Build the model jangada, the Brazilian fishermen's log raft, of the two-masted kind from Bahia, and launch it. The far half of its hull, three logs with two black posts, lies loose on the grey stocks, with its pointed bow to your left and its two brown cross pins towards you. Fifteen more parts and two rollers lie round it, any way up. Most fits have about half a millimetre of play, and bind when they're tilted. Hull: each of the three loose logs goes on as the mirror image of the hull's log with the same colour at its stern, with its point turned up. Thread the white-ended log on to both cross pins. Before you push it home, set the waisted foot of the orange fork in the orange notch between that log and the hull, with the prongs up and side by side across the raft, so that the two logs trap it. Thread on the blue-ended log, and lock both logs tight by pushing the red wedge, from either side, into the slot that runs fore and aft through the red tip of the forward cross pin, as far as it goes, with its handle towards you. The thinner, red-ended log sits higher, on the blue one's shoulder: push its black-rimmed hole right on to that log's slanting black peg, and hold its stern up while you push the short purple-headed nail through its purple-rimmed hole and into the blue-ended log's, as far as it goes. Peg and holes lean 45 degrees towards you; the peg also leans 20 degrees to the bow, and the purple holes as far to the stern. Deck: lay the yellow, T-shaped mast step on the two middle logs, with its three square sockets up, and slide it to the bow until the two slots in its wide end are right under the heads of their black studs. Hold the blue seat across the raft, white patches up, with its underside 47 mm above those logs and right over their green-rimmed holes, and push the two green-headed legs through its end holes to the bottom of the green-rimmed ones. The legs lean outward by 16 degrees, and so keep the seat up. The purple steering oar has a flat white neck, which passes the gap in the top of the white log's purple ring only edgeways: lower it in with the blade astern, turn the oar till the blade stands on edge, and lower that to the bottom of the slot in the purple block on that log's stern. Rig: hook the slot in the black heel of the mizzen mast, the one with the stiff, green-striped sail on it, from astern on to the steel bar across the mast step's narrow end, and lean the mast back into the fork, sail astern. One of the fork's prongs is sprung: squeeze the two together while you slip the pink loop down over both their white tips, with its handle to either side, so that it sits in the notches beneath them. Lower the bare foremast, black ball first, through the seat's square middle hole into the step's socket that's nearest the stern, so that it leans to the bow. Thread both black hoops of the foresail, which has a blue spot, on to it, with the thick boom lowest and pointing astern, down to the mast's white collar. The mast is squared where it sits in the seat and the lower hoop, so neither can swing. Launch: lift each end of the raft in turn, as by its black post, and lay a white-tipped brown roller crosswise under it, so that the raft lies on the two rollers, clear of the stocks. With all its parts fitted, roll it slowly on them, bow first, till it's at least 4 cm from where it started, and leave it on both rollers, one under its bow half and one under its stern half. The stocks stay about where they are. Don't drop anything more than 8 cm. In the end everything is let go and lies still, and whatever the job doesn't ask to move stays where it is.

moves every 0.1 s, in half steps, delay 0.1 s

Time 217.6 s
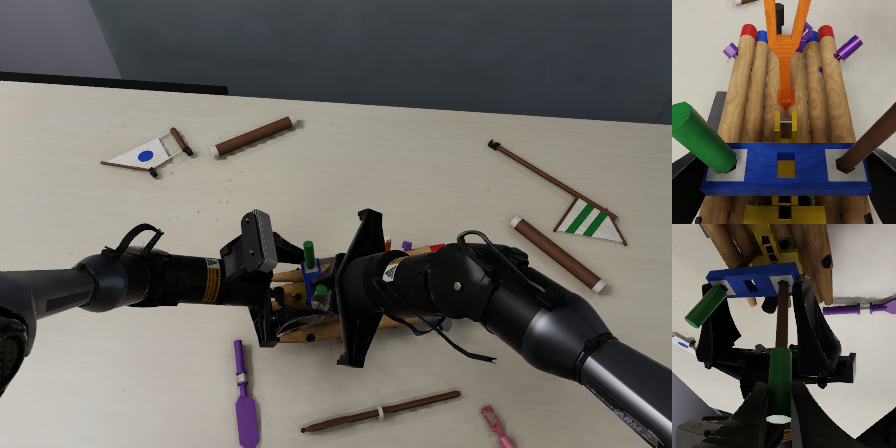C557 R494640318446579529484524404012 L491661332585549517520500402083

R500516504
R500518504
R500514504
R500514504
